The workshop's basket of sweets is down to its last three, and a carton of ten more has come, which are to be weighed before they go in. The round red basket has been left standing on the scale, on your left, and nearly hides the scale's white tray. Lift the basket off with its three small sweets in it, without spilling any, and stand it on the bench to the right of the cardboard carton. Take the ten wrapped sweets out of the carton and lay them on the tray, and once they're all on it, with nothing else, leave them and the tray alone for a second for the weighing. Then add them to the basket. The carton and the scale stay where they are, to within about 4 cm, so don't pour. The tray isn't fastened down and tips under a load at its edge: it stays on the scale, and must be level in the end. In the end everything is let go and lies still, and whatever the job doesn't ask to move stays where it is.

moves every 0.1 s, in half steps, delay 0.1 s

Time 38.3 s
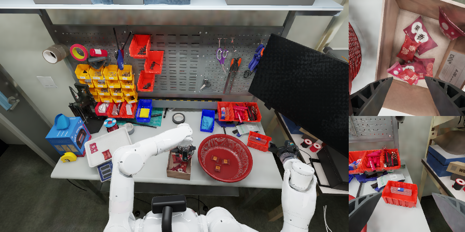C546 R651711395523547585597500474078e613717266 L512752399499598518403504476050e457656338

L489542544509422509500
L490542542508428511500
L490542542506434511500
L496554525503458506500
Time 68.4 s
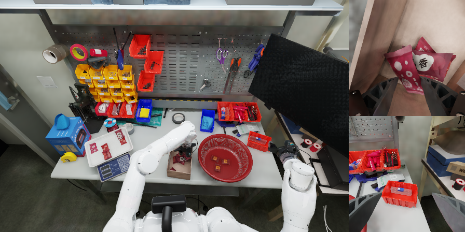C546 R651711395523547585597500474078e613717266 L515767408497600509405500470033e466675346

hold
hold
hold
L497478494
L493458491
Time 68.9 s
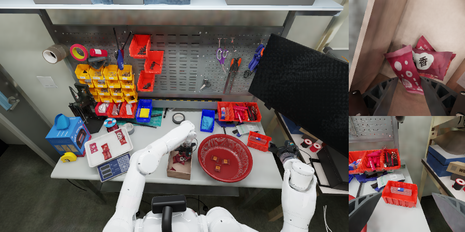C546 R651711395523547585597500474078e613717266 L515765407497600509404500470033e465673345

L481430481
L471414468
L444402454
L421400446502502498490
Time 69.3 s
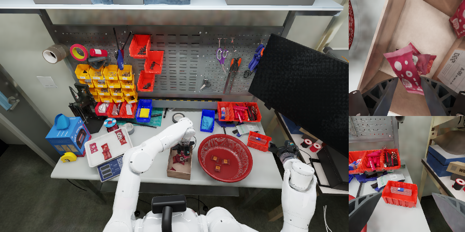C546 R651711395523547585597500474078e613717266 L509751400498600508405500470033e455662341

L387426477508506497490
L368454509512508496490
L354480527514506496490
L354490537513506494490
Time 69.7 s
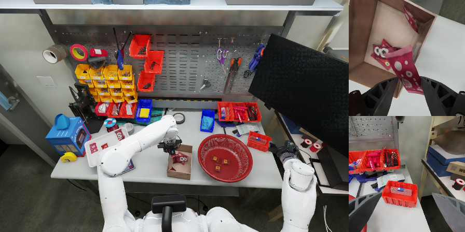C546 R651711395523547585597500474078e613717266 L485740400501599516403505476033e433652333

L354496539511508494490
L357498541511506492490
L358500538511506492490
L356500539513506492490
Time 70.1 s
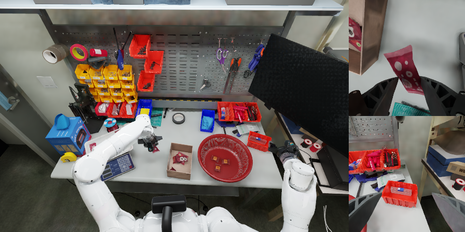C546 R651711395523547585597500474078e613717266 L456739409506597524402511483033e412656325

L358500538513506490490
L358500538511506490490
L359500542511506490490
L361498544513506490490e490488477
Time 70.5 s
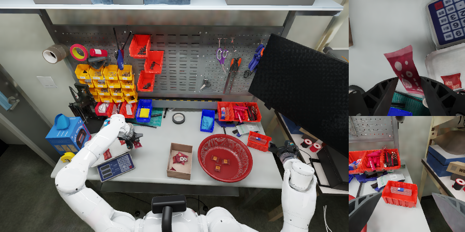C546 R651711395523547585597500474078e613717266 L428738418513594532402517492033e399662319

L359500542511504490490
L333494542511506494490e540454510
L303494547514506496490e521502529
L291502547513508494490e514546552
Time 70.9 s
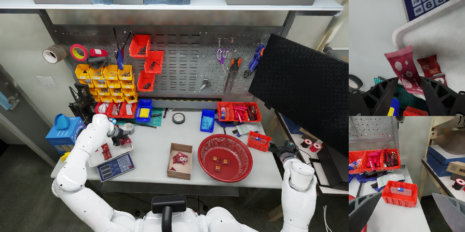C546 R651711395523547585597500474078e613717266 L410739426521590539403524497032e399663320

L334540536509506494490e511564559
L379576527504506497490e512572561
L427586509e507558543
L474572500
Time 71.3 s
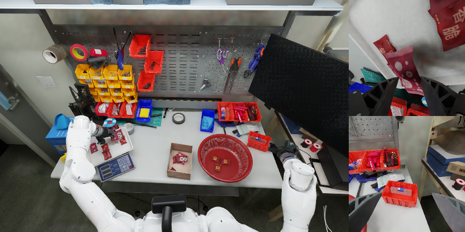C546 R651711395523547585597500474078e613717266 L388748432525588541404527502032e401670327

L500530502
L500510500
hold
hold
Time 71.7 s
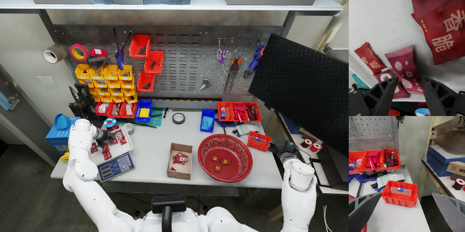C546 R651711395523547585597500474078e613717266 L388752432525588541404526502032e401673329

L502500502502500500516
L502500502502500500516
L499478496500500500513
L495458493
L506430485498494498500
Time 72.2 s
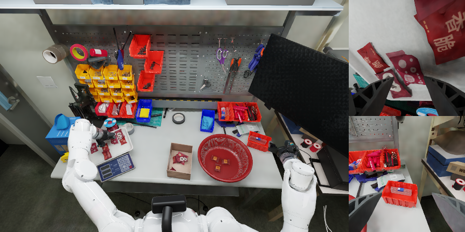C546 R651711395523547585597500474078e613717266 L388749432525588541404527502046e401670327

L521414477495488497500
L572438470489472492500e544404473
L614472464480456487500e592384490
L640504448468444489500e634380503
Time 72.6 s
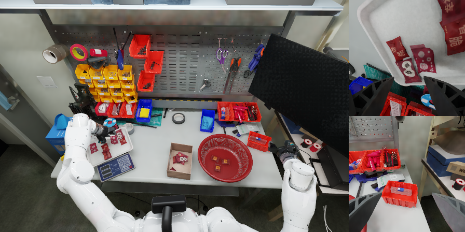C546 R651711395523547585597500474078e613717266 L400737429526588540406533488046e406660324

L652512440464434487500e665390509
L667518429459424486500e690402509
L680524421455416487500e695418504
L693526415453408487500e690434497
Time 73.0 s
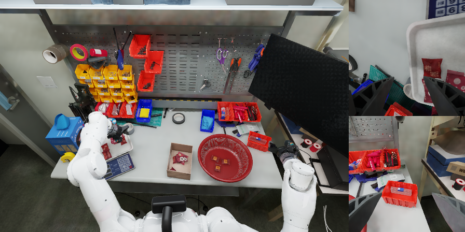C546 R651711395523547585597500474078e613717266 L421738426523591535415537461046e424648325

L708530407449404486500e675448491
L725534398447400486500e660462487
L739538388445398484500e644476488
L750540380445402482500e630488490
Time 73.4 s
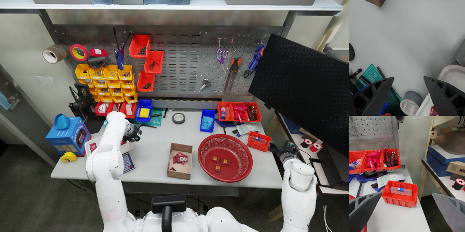C546 R651711395523547585597500474078e613717266 L445739422515594531442534426046e443642326

L746540380447410484500e611502497
L721534397456424489500e590514504
L681522429469440495500
L629514458480458499500
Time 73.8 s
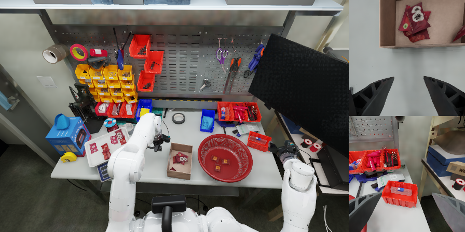C546 R651711395523547585597500474078e613717266 L486745405511599511495512401046e460643326

L601512472486466502500e527526520
L572510479490474502500e507520519
L560506481491484497500
L526502488494492499500
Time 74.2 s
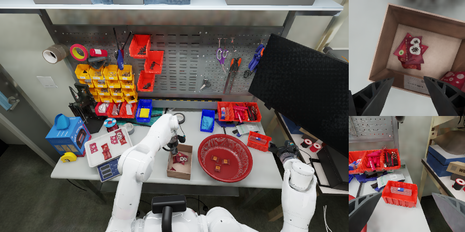C546 R651711395523547585597500474078e613717266 L501746401508599506515505401046e466647328

L511502492
L501502494
L499502494
L499502494
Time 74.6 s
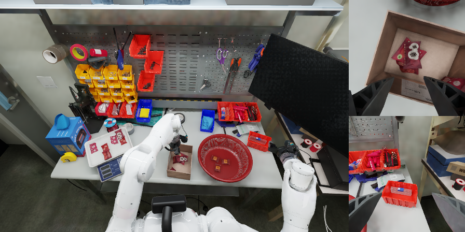C546 R651711395523547585597500474078e613717266 L502746400508600505515504401046e467648329

L499502494
L499502494
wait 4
L506516501499498496507
L514534500497498494507
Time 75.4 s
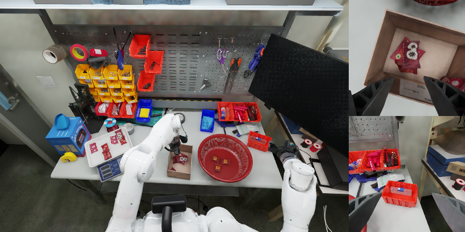C546 R651711395523547585597500474078e613717266 L503747400509599505516504401049e466649330

L524564496494498491500
L534582497492498487500e465544548
L529590493492498487500e459550551
L527588494494498487500
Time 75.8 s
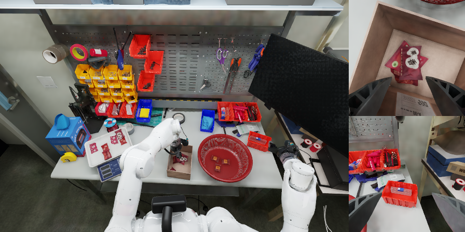C546 R651711395523547585597500474078e613717266 L507761401515599502518499402053e464655336

L515568494495500495500
L505550493
L502524502e486516512
L500508502e485508508
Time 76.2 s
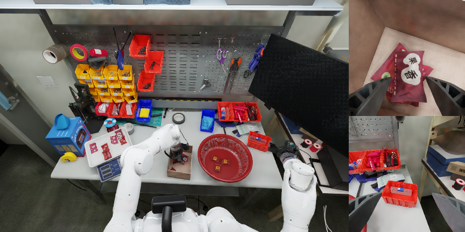C546 R651711395523547585597500474078e613717266 L509772399517599500518497402053e461661340

L506498501
L504500501
hold
hold
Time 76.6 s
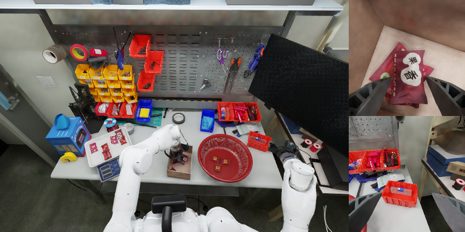C546 R651711395523547585597500474078e613717266 L509772399517598500518496402053e460662341

L500500502502500500460
L500498502502500500460
L500498498500500500460
L500500500500500498460
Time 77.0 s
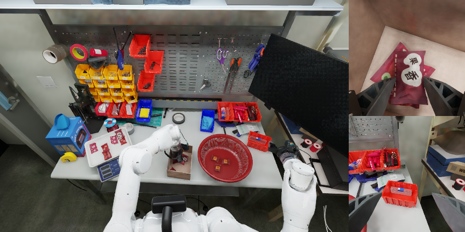C546 R651711395523547585597500474078e613717266 L509772400517598500518497402040e460661341

L500500500500500500461
hold
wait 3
L500480500
L500460500
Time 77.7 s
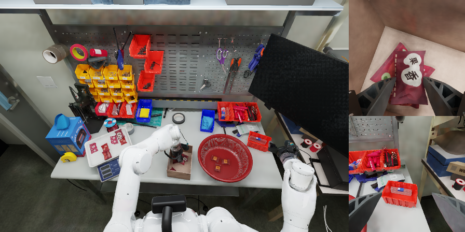C546 R651711395523547585597500474078e613717266 L509771399518598500518497402040e460660340

L500426502
L501404504
L483380511504492497490e463454473
L467370511503482495490e446450468
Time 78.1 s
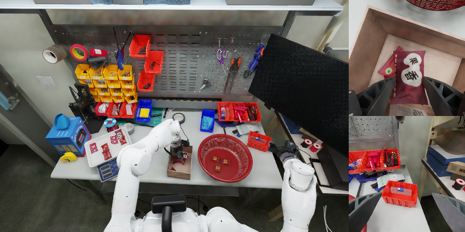C546 R651711395523547585597500474078e613717266 L508754399517599500520497402040e456653336

L423406512504458489490
L381450513506438489490
L349482507507428491490
L351490505509428491490
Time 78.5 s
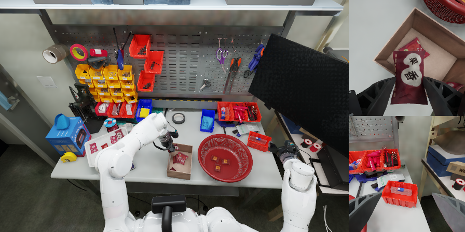C546 R651711395523547585597500474078e613717266 L488741403522597513556498417040e439644327

L351496503509428491490
L351498505509428493490
L349498505511428494490
L349496505512428496490
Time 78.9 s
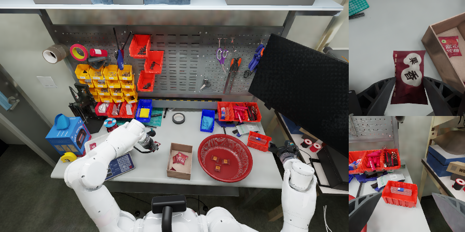C546 R651711395523547585597500474078e613717266 L458741405517594530590498456040e423639314

L349496505512426498490
L349496507514426500490
L347496506512428502490e478496465
L347496506511428504490e472506478
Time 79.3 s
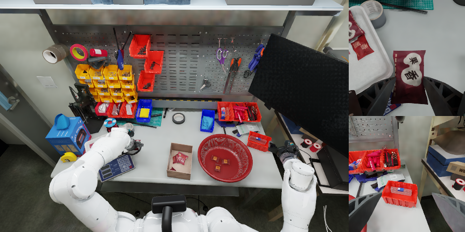C546 R651711395523547585597500474078e613717266 L428740406497590543600499508040e418637305

L360506508511432504490
L366516509511434504490
L405546511507458505490e408568519
L464576516503480495490
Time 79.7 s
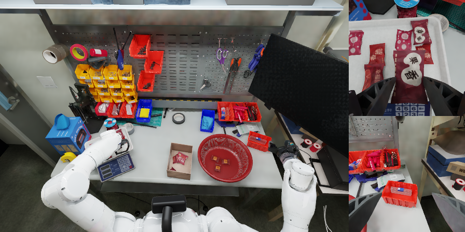C546 R651711395523547585597500474078e613717266 L401743409474586544587501549040e410642305

L491572509499494496490
L494554503e462546518
L496526501e464536504
L504512501
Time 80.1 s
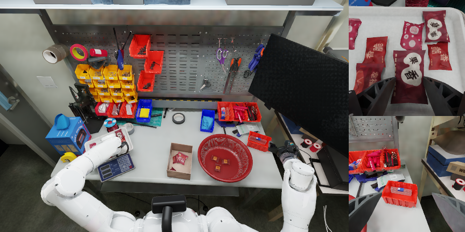C546 R651711395523547585597500474078e613717266 L400754410474587543586500552040e402649309

hold
hold
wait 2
L498500500500500502516
L498500500500500502516
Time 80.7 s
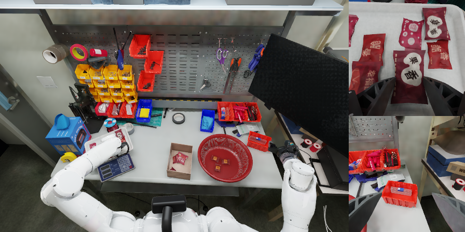C546 R651711395523547585597500474078e613717266 L400753410474587543586500552041e400652308

L503480495500500500514e475516486
L507460491e468520475
L529432489496510501500
L544414483493520505500
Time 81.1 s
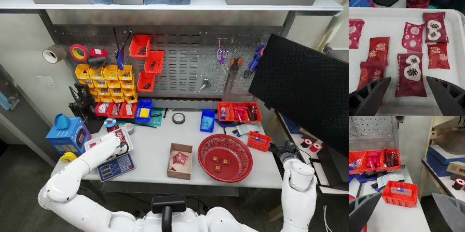C546 R651711395523547585597500474078e613717266 L402747407474588541587502550055e398652306

L581434487484546517500e514484500
L609468487473566524500e529486530
L628500488468576525500
L624510491468578525500
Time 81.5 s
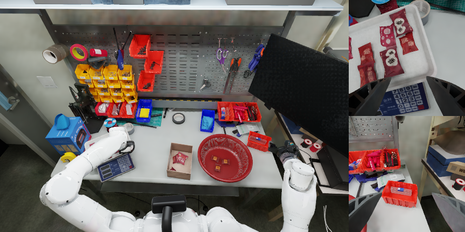C546 R651711395523547585597500474078e613717266 L421739404478591536597521508055e403649309

L624514489469578523500
L624514489469580519500
L625514486468580517500
L621510481467588523500e659442530
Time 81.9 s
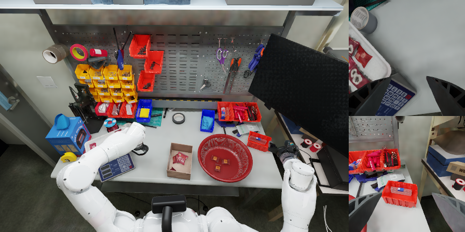C546 R651711395523547585597500474078e613717266 L444741403484594530586528457055e416645318

L634510475464600526500e636474539
L647514469459610525500e633494548
L658520465457618523500e637506549
L664522460457622523500e639518549
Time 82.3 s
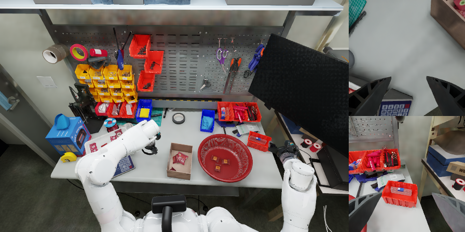C546 R651711395523547585597500474078e613717266 L466742403489597523550525417055e436642324

L656522459459622523500e627532549
L644520465464612518500e609544548
L615514482479578505500
L588510494486558500500
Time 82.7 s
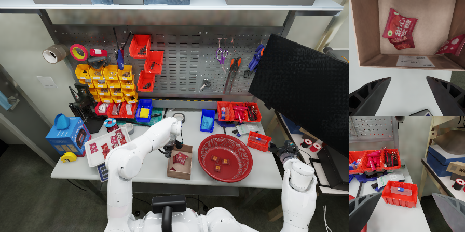C546 R651711395523547585597500474078e613717266 L493745396491599508477506403055e455648331

L562508494490542500500
L546508495492528499500
L520502499496514501500
L508502501
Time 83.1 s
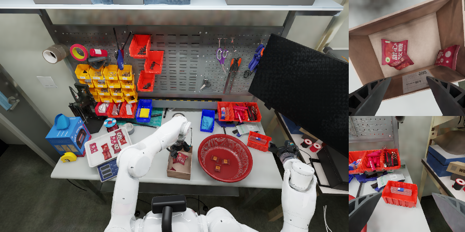C546 R651711395523547585597500474078e613717266 L502746396492600504456500410055e461652334

hold
hold
hold
L499514504500490498522
L497528509497480496522
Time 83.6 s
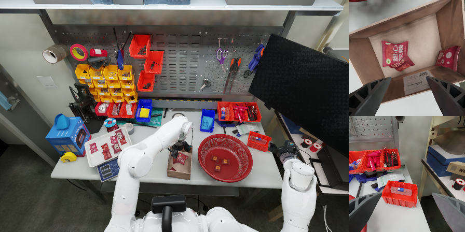C546 R651711395523547585597500474078e613717266 L503747396493600504458501409064e462654336

L494548515495466495512
L495560521495458493500
L494578523493452493500
L494588525493448491500
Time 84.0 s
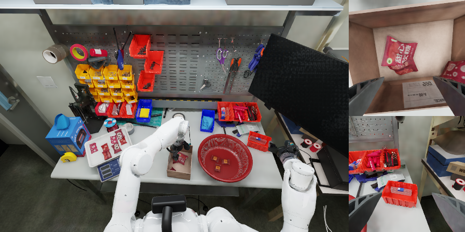C546 R651711395523547585597500474078e613717266 L503758400497600499485499401076e461661340

L494582515495466495500
L493570505498486498500
L498550500e484534517
L496536499e484528515
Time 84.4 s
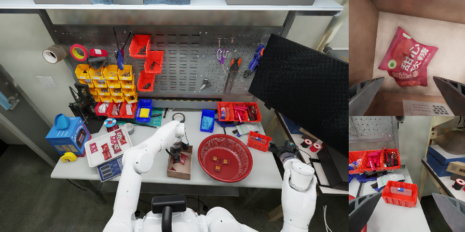C546 R651711395523547585597500474078e613717266 L501772402499600498500498400076e460669345

L505518495
L502506498
hold
hold
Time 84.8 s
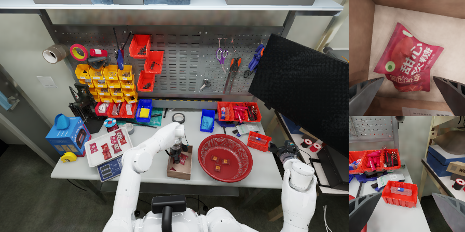C546 R651711395523547585597500474078e613717266 L502774402500600497501497400076e458672346

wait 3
L498502498500500500460
L498502498500500500460
L498502498498500500460
L498502498498500500460
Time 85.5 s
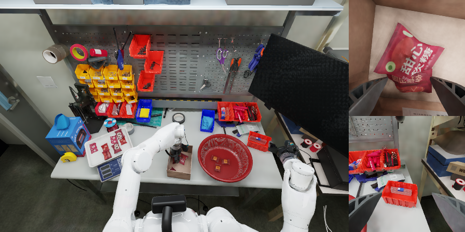C546 R651711395523547585597500474078e613717266 L502774402501600497501497400065e458672346

L498502498500500502460
hold
hold
hold
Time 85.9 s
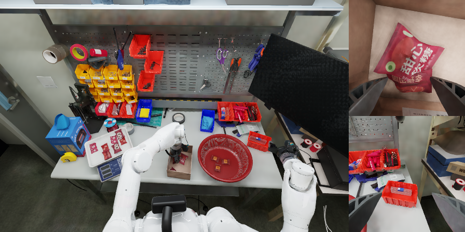C546 R651711395523547585597500474078e613717266 L502774402500600497501497400065e458671346

hold
L500480498
L499460496
L506424497504502499490
L509400493506502497490
